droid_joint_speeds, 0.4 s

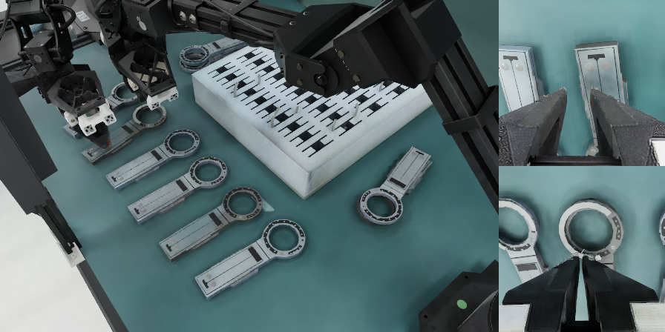R joints 13 48 -40 -5 69 106, -118 135 63, 2 25 -97, -3 -97 -25, 0. L joints -35 15 21 12 45 48, -209 110 38, 4 -20 -98, 2 98 -20, 16. Camera -301 -386 510, 39 51 -77, 79 -62 -1

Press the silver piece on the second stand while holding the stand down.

[0.01, 0.01, 0.00, -0.02, 0.00, 0.02, 1.00, 0.00, 0.00, 0.00, 0.00, 0.00, 0.00, 0.75]
